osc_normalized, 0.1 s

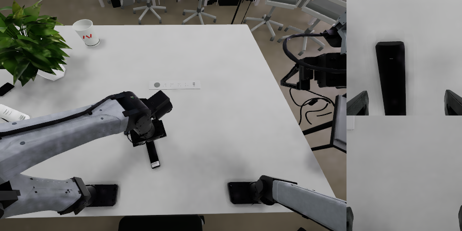R 279 -351 305, 46 1 -89, 2 -100 0, 98. L 202 86 66, 2 -2 -100, 30 -95 2, 74. Camera 55 -2 567, 44 -1 -90, -2 -100 0

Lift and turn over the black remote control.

[0.000, 0.000, 0.000, 0.000, 0.000, 0.000, -1.00, 0.000, 0.000, 0.000, 0.004, 0.003, 0.005, -0.50]
